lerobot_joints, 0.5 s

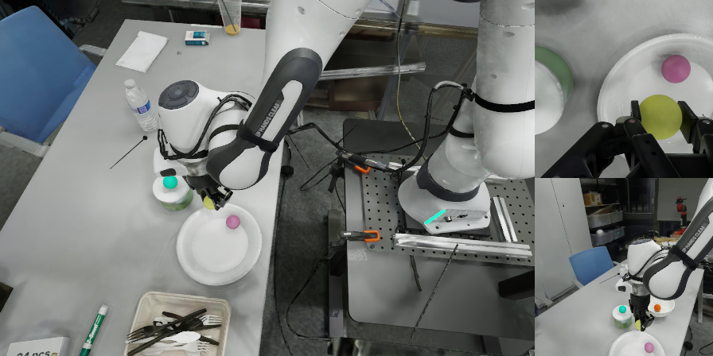R joints -12 26 17 -125 -7 150 -52, 551 68 70, -2 7 -100, -88 47 5, 39. Camera 378 403 776, 5 -51 -86, -100 -9 0
{"j1.pos": -11.5, "j2.pos": 26.2, "j3.pos": 16.8, "j4.pos": -125.3, "j5.pos": -6.9, "j6.pos": 150.0, "j7.pos": -52.0, "grip.pos": 44}

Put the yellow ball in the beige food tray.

{"j1.pos": -7.2, "j2.pos": 26.9, "j3.pos": 19.3, "j4.pos": -124.9, "j5.pos": -4.0, "j6.pos": 150.6, "j7.pos": -46.1, "grip.pos": 0}
